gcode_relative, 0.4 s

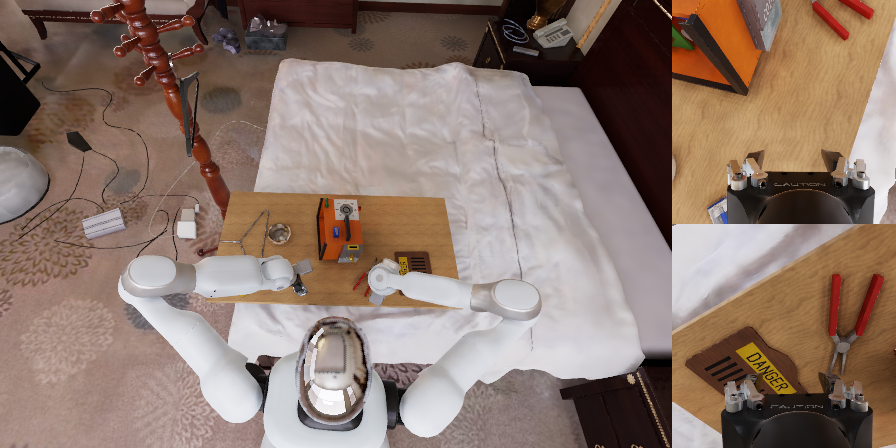R 472 -192 195, 45 -22 -87, 43 90 0, 69. L 426 140 173, 32 -18 -93, -88 -42 -22, 71. Camera -92 1 1411, 54 3 -84, 8 -100 2

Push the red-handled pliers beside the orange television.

T1 G91 G1 X3.0 Y-55.4 Z10.2 A0.1 B-0.1 C0.2 S70.2
T2 G91 G1 X8.6 Y-102.9 Z-2.6 A-14.0 B-3.3 C17.5 S72.1
